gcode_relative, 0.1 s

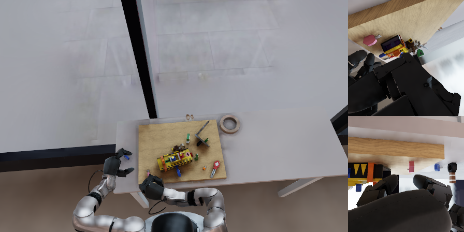R 250 105 68, 85 15 -50, -18 98 -2, 27, tips -12 59 127, -12 94 124, -47 34 57. L 309 189 154, 27 -88 -39, 91 9 41, 54, tips 30 45 122, 32 108 127, 51 33 44. Camera -41 -21 1173, 49 0 -87, -3 -100 -2

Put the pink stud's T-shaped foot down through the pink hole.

T1 G91 G1 X0.3 Y-0.1 Z0.1 A0.0 B0.0 C0.0 S23.4
T2 G91 G1 X0.0 Y0.0 Z0.0 A0.0 B0.0 C0.0 S60.4
